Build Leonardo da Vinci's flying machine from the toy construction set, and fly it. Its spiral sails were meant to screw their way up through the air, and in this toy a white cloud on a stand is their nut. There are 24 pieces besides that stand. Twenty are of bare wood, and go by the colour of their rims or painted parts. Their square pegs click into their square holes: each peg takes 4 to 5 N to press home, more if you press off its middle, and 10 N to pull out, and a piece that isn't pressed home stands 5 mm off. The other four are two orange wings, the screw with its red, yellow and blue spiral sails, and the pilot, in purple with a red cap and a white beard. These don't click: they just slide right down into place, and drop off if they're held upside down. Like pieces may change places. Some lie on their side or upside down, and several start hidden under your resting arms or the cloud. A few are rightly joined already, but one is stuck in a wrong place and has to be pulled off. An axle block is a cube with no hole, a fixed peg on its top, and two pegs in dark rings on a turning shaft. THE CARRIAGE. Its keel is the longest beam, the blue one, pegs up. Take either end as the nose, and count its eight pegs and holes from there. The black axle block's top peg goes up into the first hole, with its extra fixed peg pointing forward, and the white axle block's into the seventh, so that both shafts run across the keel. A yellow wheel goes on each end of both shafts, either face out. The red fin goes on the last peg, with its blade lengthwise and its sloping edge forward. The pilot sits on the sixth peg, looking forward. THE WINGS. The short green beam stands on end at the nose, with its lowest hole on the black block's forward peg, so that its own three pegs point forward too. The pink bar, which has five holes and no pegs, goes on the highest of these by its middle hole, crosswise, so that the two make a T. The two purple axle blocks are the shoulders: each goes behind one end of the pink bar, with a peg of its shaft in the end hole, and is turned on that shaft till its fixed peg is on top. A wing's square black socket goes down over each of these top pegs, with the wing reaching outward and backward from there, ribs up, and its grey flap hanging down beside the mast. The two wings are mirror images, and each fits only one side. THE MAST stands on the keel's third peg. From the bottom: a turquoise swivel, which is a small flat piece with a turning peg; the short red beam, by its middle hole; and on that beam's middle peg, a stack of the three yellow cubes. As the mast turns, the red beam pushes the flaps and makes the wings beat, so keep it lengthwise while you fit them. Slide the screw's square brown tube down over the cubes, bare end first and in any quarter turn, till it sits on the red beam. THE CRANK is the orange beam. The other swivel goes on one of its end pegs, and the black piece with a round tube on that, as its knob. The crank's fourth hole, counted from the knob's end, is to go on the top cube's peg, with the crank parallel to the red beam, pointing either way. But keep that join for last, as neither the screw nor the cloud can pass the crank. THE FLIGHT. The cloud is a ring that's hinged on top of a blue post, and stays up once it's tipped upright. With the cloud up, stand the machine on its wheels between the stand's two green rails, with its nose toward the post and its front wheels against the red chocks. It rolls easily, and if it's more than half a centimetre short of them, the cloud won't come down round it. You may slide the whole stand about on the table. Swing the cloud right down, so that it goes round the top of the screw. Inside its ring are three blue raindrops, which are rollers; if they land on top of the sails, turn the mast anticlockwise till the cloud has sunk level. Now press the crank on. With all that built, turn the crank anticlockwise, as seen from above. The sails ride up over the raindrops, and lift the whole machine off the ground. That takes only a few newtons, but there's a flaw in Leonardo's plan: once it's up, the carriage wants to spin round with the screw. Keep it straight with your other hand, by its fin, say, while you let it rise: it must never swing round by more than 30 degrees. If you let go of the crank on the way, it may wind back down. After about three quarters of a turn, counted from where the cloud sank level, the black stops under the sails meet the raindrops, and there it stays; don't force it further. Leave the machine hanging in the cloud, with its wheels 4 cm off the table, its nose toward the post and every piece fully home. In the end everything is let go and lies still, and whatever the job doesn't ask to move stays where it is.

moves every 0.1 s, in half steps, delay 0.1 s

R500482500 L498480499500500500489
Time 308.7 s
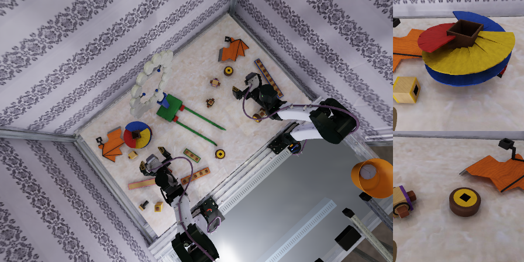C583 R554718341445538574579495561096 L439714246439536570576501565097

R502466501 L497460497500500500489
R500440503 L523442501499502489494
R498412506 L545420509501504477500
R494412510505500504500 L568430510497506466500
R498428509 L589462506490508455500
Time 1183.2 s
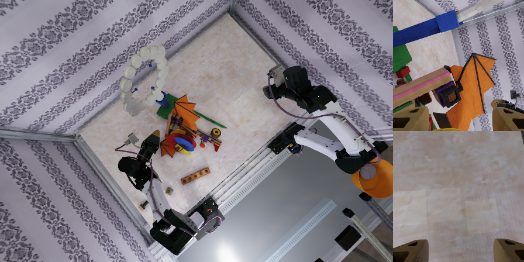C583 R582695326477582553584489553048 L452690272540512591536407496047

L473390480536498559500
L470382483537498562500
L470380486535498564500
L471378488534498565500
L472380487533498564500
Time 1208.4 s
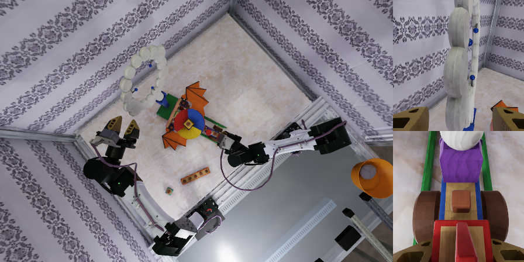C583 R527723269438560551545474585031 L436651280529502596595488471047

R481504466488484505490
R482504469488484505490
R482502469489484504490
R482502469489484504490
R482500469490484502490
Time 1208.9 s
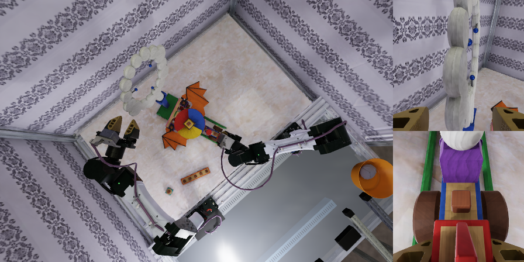C583 R527724269437559551546475585031 L436651280529502596595488471047

R482500469490484502490
R482500469490484502490
R482500469490484502490
R482500469490484502490
R488504480486488504490
R496506492485492506490
R501508496482494506490
R504508501484496507490
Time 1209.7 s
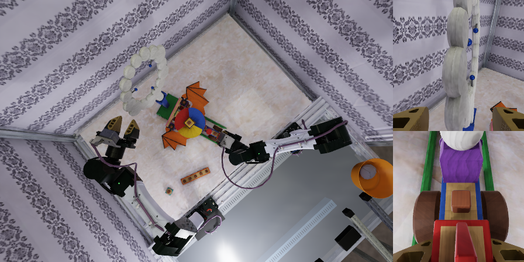C583 R527724269436559549546479586031 L436651280529502596595488471047

R506510505484498507490
R511510509484500507490
R511510512484502507490
R511510515485504506490
R508508512489504504490
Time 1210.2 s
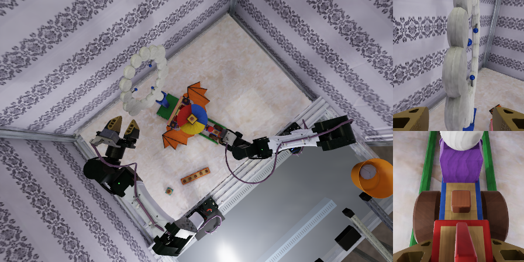C583 R528725271432560542546491588031 L436651280529502596595488471047

R507508511489506504490
R507510511489506504490
R504508511490506502490
R500508513494504500490
R497508513496504499490
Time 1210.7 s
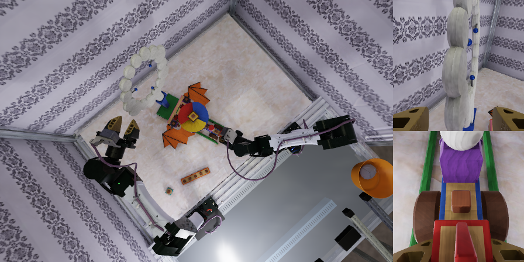C583 R528726271430560539546496589031 L436651280529502596595488471047

R496506515
R494506513
R494506513
R495506512
R495506512503504497490
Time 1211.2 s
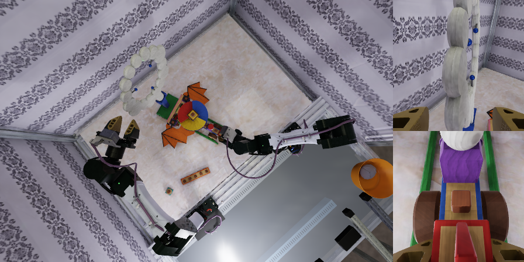C583 R527726272430561537546499589031 L436651280529502596595488471047

R497506510503506497490
R497506510503506497490
R497506510503506497490
R497506510503506497490
R497506510503504497490
R497506510503504497490
R497506510503504497490
R497506510503504497490
R497506510503504497490
R497506510503504497490
R497506510503504497490
R497506510503504497490
R497506510503504497490
R498504509 L503502518498500499500
R498504506501502498490 L506502534498500496500
R499502504 L505502538
R499504504 L503514539497498495500
R499504504 L498524537494496492500
R499502504 L496524533494496492500
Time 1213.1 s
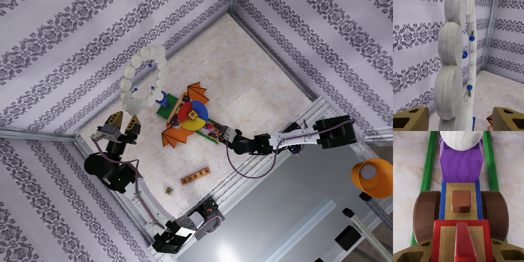C583 R527726272430561537546499589031 L438648284531501595595490470047

R499502504 L497520531495496493500
R499504504 L495520525497496495500
R499504504 L496520523497498495500
R499504504 L497518526497498495500
R499502504 L498516527
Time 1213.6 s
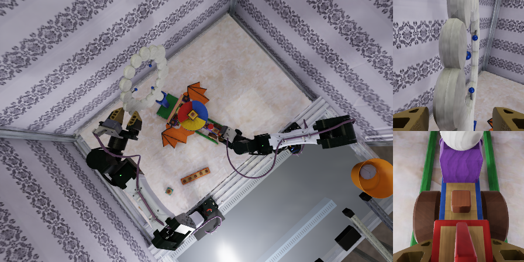C583 R527726272430561537546499589031 L439649287530502595595489470047

R499504504 L499516526
R499502504 L497516519
R499502504 L494518513495498496500
R499502504 L493518512495498496500
R499502504 L493518512495498496500
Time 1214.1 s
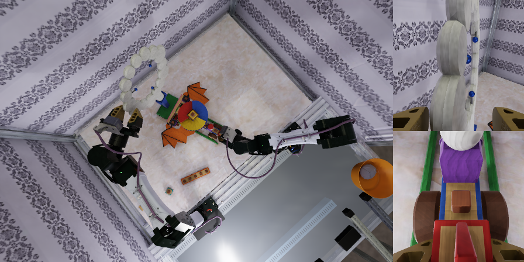C583 R527726272430561537546499589031 L439649289530501595595489470047

R499502504 L493520512495498496500
R499502504 L494520510495498496500
R499502504 L494520510
R499502504 L494520510
R499502504 L494520510
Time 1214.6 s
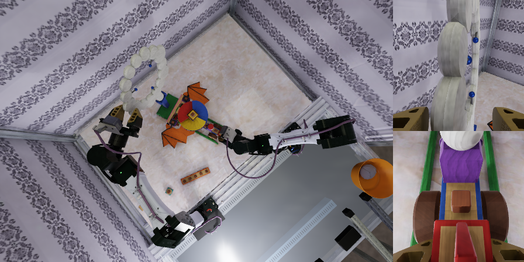C583 R527726272430561537546499589031 L439648289530502595595488470047

R499502504 L494520510
R499502504 L494520510
R499502504 L495518509
R499502504 L498510506
R499502504 L500502503
R499502504
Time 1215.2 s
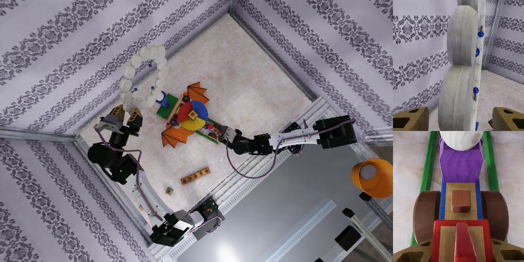C583 R527726272430561537546499589031 L438651291529503596595486471047

R499502504
R499502504 L516496493507500511481
R499502504 L531494484513502522481
R499502504 L549498473519504534489
R499502504 L565486460527506546500
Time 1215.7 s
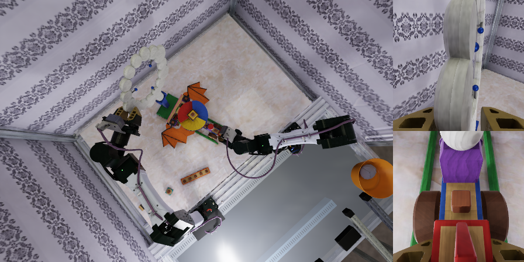C583 R527726272430561537546499589031 L440656291529504596595487472029

R499502504 L575464451535508555500
R499502504 L585454449539510562500
R499502504 L586460450538510563500
R499502504 L584466450540512565500
R499502504 L584472450540512565500
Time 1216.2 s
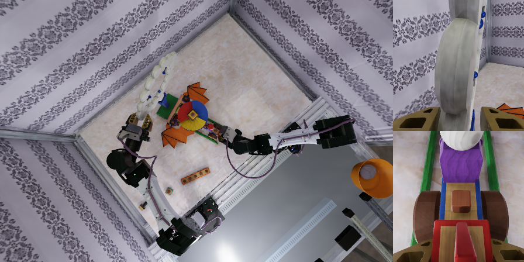C583 R527726272430561537546499589031 L451659285531501595594515469029

R499502504 L582480452540512565500
R499502504 L584488450538512566500
R499502504 L582492452537512565500
R499502504 L580500452537512565500
R499502504 L577504452537512565500
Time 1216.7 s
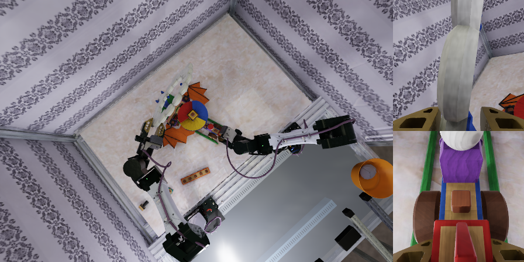C583 R527726272430561537546499589031 L461663279535498594585544470029

R499502504 L571512453535512564500
R499502504 L567518454535512564500
R499502504 L566522456534512565500
R499502504 L563526456533512564500
R499502504 L559530458533512564500
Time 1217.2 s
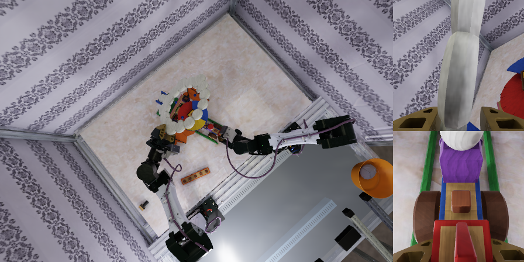C583 R527726272430561537546499589031 L470671275539497592566571474029

R499502504 L555532460533512564500
R499502504 L549536463533510564500
R499502504 L547542466534510562500
R499502504 L536528473525510547500
R499502504 L529532478524508543500
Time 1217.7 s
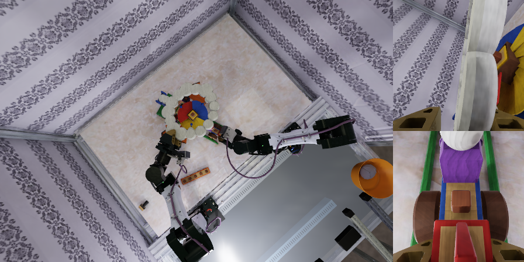C583 R527726272430561537546499589031 L477680271543499590539591483029

R499502504 L525534479521508541500
R499502504 L525542479519508537500
R499502504 L524534481514508527500
R499502504 L521526481512508526500
R499502504 L521520481513506524500
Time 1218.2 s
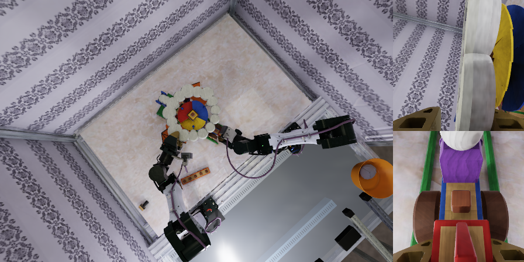C583 R527726272430561537546499589031 L479687270544500590521597490029

R499502504 L521522481512506523500
R499502504 L521526481510506519500
R499502504 L517520483508506515500
R499502504 L517518483508506515500
R499502504 L517518483509506518500
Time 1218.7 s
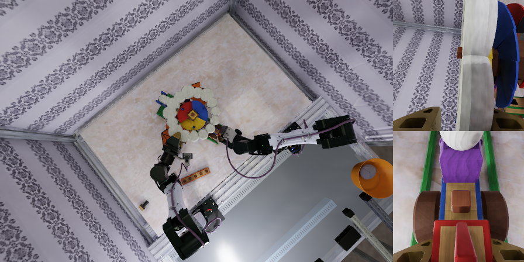C583 R527726272430561537546499589031 L479690270544501590512599493029

R499502504 L517516483508506515500
R499502504 L517516483505506512500
R499502504 L517514483504506508500
R499502504 L517512483503506505500
R499502504 L517512483502506504500
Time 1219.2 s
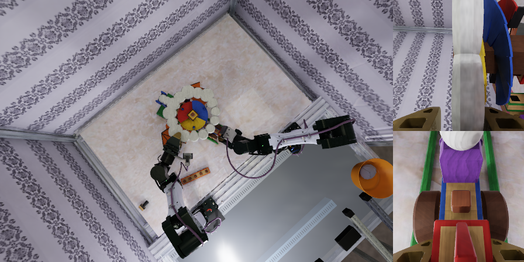C583 R527726272430561537546499589031 L479691270544501590505600497029

R499502504 L517512483500506503500
R499502504 L517510483500506503500
R499502504 L517510483500506503500
R499502504 L517510483500506500500
R499502504 L517510483500506500500
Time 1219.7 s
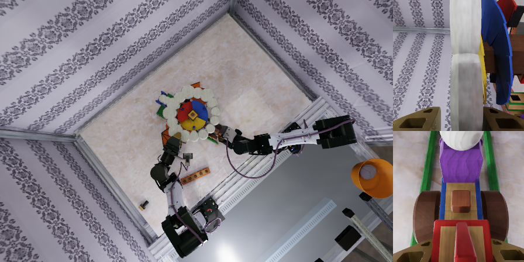C583 R527726272430561537546499589031 L479691270544500590504600497029

R499502504 L517510483500506500500
R499502504 L517510483499506502500
R499502504 L517512483499506502500
R499502504 L517512483499506502500
R499502504 L517512483500506500500
R499502504 L517512483500506500500
R499502504 L517512483500506500500
R499502504 L518512481499506502500
R499502504 L517512483497506500500
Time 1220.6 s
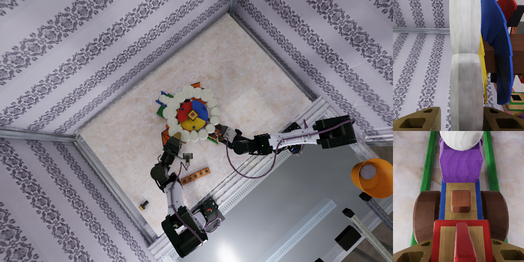C583 R527726272430561537546499589031 L479691270544500590504600498029

R499502504 L517510483498506499500
R499502504 L517510483498506499500
R499502504 L517512483497506500500
R499502504 L517510483497506500500
R499502504 L517510483498506499500
R499502504 L517510483498506499500
R499502504 L517510483499506502500
R499502504 L517510483497506500512
R499502504 L517510483498506499512
R499502504 L517510483498506499507
R499502504 L517510483499506502500
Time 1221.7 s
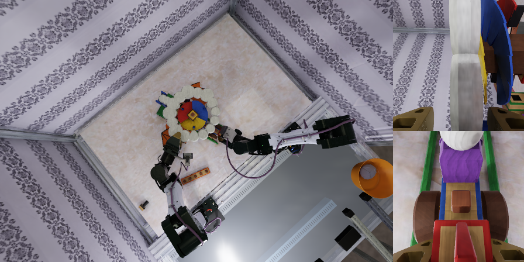C583 R527726272430561537546499589031 L479691270544500590504600498040

R499502504 L517510483497506500500
R499502504 L517510483498506499500
R499502504 L496506473498502499500
R499502504 L477502465500498500500
R499502504 L468500439498498499500
R499502504 L461498415495500496500
R499502504 L483496423
R499502504 L505470441492502488500
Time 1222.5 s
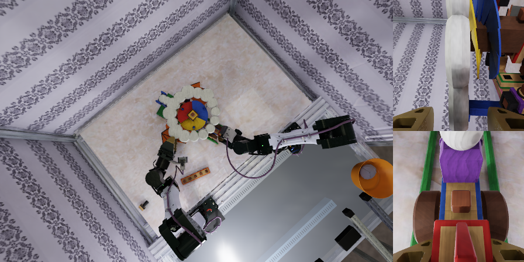C583 R527726272430561537546499589031 L471692264539501592505600497040

R499502504 L518460460481500476500
R499502504 L521452468471494466500
R499502504 L519456477465492458500
R499502504 L512464489459488452500
R499502504 L504466498456486450500
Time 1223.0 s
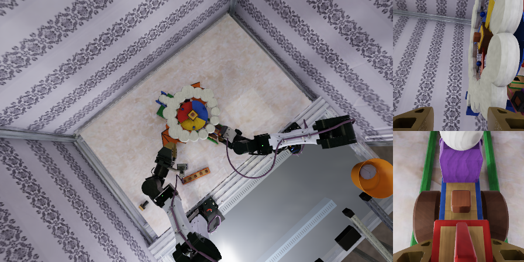C583 R527726272430561537546499589031 L473680259536505593517598488040

R499502504 L509468502453486450500
R499502504 L512470505452486452500
R499502504 L518472507450488453500
R499502504 L521476510450488453500
R499502504 L525478513448490456500
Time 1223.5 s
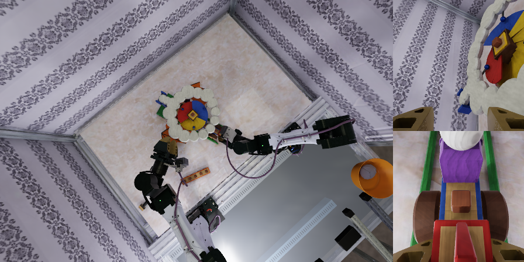C583 R527726272430561537546499589031 L473671263533518593538588470040

R499502504 L527482515448490456500
R499502504 L526492522445492459500
R499502504 L526508525443492460500
R499502504 L529518527440492463500
R499502504 L533520525439492464500
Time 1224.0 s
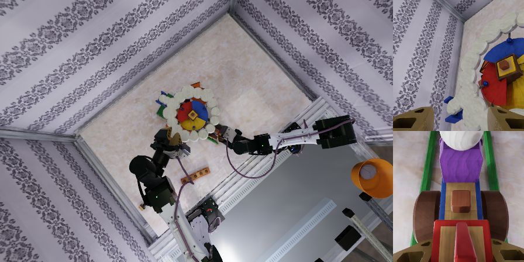C583 R527726272430561537546499589031 L477662272535537586555566449040

R499502504 L533526525440492468500
R499502504 L535532524439492470500
R499502504 L533544520439492473500
R499502504 L533550517440492475500
R499502504 L532558511439490480500
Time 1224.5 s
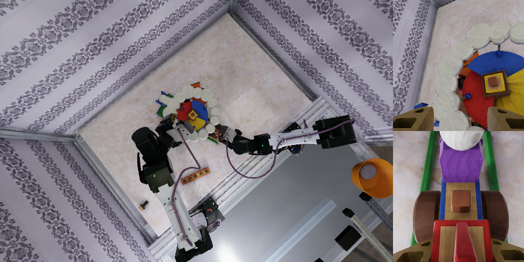C583 R527726272430561537546499589031 L483665282539558572563540434040

R499502504 L530560507440488481500
R499502504 L524546494453490484500
R499502504 L519544487456490487500
R499502504 L514538486459490489500
R499502504 L515534492464492490500
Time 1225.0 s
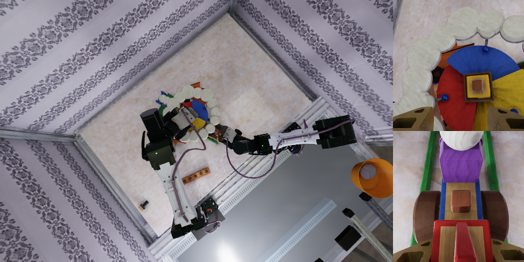C583 R527726272430561537546499589031 L486672287539573556568518429040

R499502504 L517534489469494490500
R499502504 L514534483472494490500
R499502504 L513528485476496491500
R499502504 L512522489480496493500
R499502504 L514522493480496493500
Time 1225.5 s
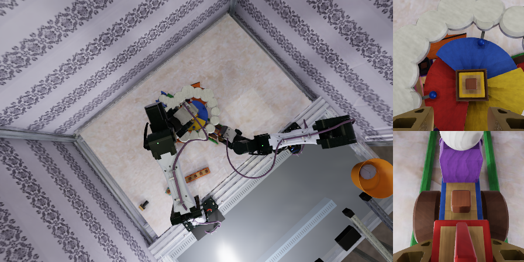C583 R527726272430561537546499589031 L487677287538579547570508429040

R499502504 L515524492480496493500
R499502504 L513522490481496492500
R499502504 L510518488484496491500
R499502504 L507512488488498493500
R499502504 L507506488491498492500
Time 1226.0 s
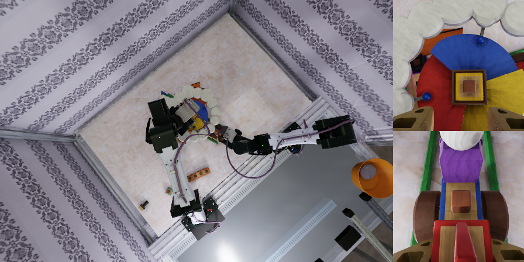C583 R527726272430561537546499589031 L488680288538582543571504430040

R499502504 L507506488494498492500
R499502504 L509506489494498492500
R499502504 L509506489494500492500
R499502504 L508506491494500492500
R499502504 L509506489494500492500
R499502504 L508506491495500493500
R499502504 L508506491495500493500
R499502504 L508506491495500493500
R499502504 L508506491495500493500
R499502504 L508506491495500493500
R499502504 L508506491495500493500
R499502504 L508506491495500493500
R499502504 L508506491495500493500
R499502504 L506504492495500493500
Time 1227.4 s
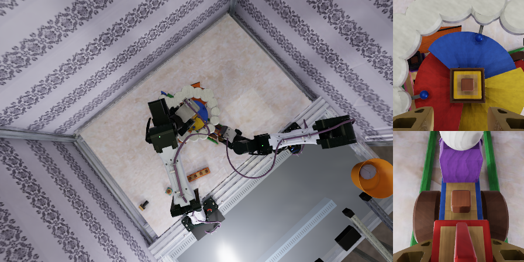C583 R527726272430561537546499589031 L488680287538583541572502430040

R499502504 L507498495
R499502504 L505496497
R499502504 L504494498
R499502504 L504494501
R499502504 L504494501
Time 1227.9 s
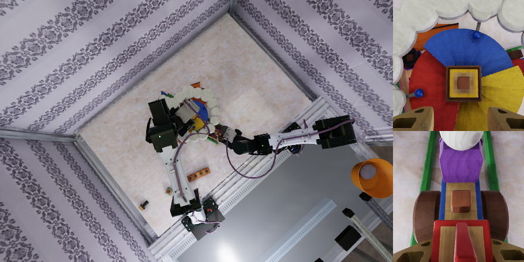C583 R527726272430561537546499589031 L489681286539583540572500430040

R499502504 L504494501
R499502504 L504494501
R499502504 L504494501
R499502504 L504494501
R499502504 L504494501
R499502504 L504494501
R499502504 L504494501
R499502504 L503494503
R499502504 L502496501
R499502504 L499496502
R499502504 L499496502
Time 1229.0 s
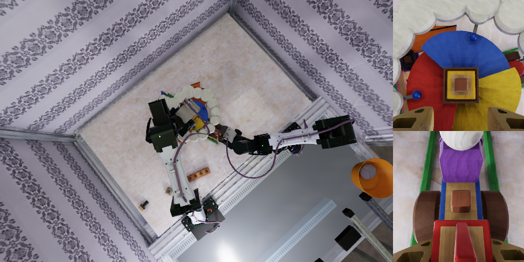C583 R527726272430561537546499589031 L489681286540582540572499430040

R499502504 L499496502
R506510502501500496490 L508506506
R513518500501500490490 L514512509503498500500
R513518500501500490490 L515514507
R517524499500498487490 L514506514506498502500
R521528500500498484490 L509488521513498506500
R524532496501496483490 L506488521516498506500
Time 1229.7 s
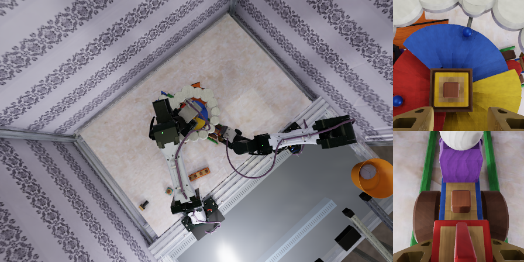C583 R527726272430561537546499589031 L492687286542583536572493431040

R527534496500496482490 L504488517513500506500
R529540496500496479490 L503480515515500507500
R535544496501496477490 L501474517516500509500
R536546494501494474490 L501478517515500507500
R536546494501494474490 L501478511513500506500
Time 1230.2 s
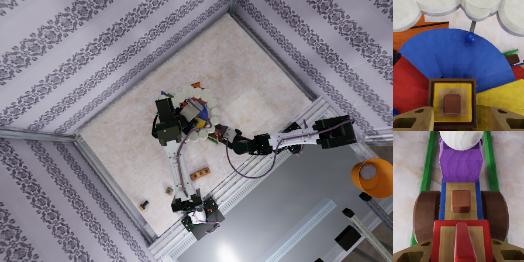C583 R527726272430561537546499589031 L493689288542583536572493431040

R536546494499494476490 L499476510512500507500
R536546494501494474490 L498476509512498507500
R536546494499494476490 L498476509512500507500
R536546494501494474490 L496476507512500507500
R536546494501494474490 L496474507512500507500
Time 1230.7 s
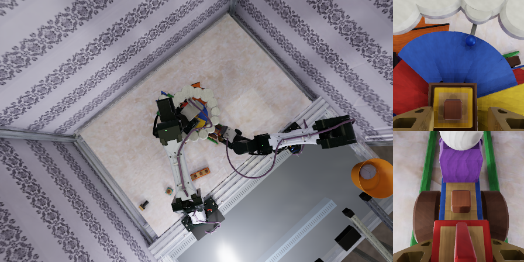C583 R527726272430561537546499589031 L494690289543583536572493431040

R538546495501494474490 L496474507512500507500
R536546494501494474490 L496474507512500507500
R536546494501494474490 L496474507512500507500
R536546494499494476490 L496474507512500507500
R536546494499494476490 L498476506510500506500
R536546494501494474490 L497478503509500505500
R536546494501494474490 L496488502506498505500
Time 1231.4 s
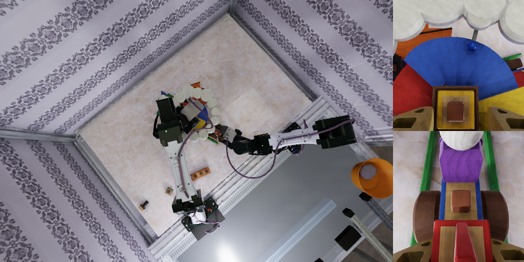C583 R527726272430561537546499589031 L494688289542582539572496431040

R536546494501494474490 L496496499
R536546494499494476490 L496500499
R536546494499494476490 L494498500
R536546494499494476490 L496496502
R536546494499494476490 L494496500
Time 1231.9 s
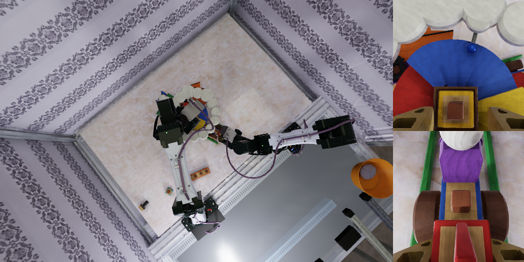C583 R527726272430561537546499589031 L494687289541582540572498431040

R536546494499494476490 L494496500
R536546494499494476490 L494496500
R536546494499496476490 L494496500
R535542496501496477490 L494496500
R534540494500496479490 L494496500
R534540494500494479490 L497496500
R534540494500494479490 L497496500
R534540494500496479490
